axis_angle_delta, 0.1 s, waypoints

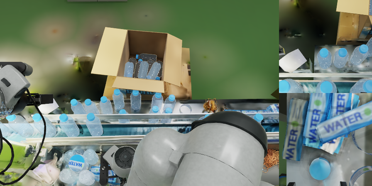R 176 45 91, 0 10 -99, 100 4 0, 51. L 349 296 507, 50 0 -87, -1 -100 0, 89. Camera 49 -30 1068, 49 -1 -87, -1 -100 0

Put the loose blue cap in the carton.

right position: -0.2 -0.2 -1.5; rotation: -0.08 0.05 -1.00 1.7; gripper: 5.2
